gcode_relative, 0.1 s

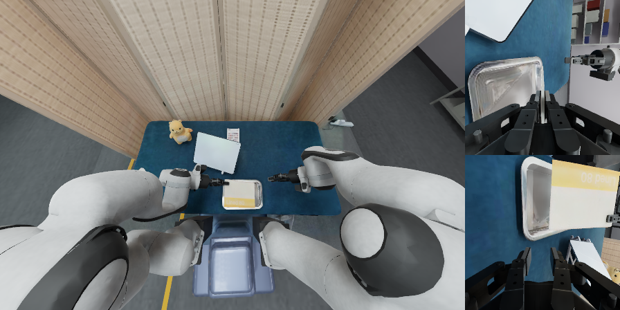R 301 -240 112, 0 75 -66, 0 66 75, 28. L 268 36 137, 0 -89 -46, 0 -46 89, 5. Camera 140 -15 884, 38 2 -93, 2 -100 -1

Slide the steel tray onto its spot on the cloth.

T1 G91 G1 X0.0 Y0.0 Z0.0 A0.0 B0.0 C0.0 S27.8
T2 G91 G1 X0.1 Y0.3 Z0.4 A0.0 B0.0 C0.0 S0.1
